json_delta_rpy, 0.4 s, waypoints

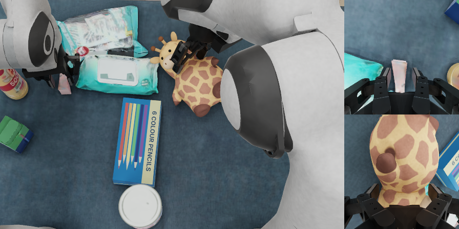R 473 -87 72, -31 28 -91, -61 67 41, 85. L 437 243 37, -20 -3 -98, -17 99 0, 38. Camera 21 -49 1027, 31 0 -95, 1 -100 0

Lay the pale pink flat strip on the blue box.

{"right": {"position": {"x": -2.3, "y": 4.5, "z": -9.2}, "rotation": {"roll": 1.2, "pitch": -2.0, "yaw": 0.0}}, "left": {"position": {"x": 1.7, "y": -1.1, "z": -10.4}, "rotation": {"roll": 0.0, "pitch": -1.5, "yaw": 0.0}}}
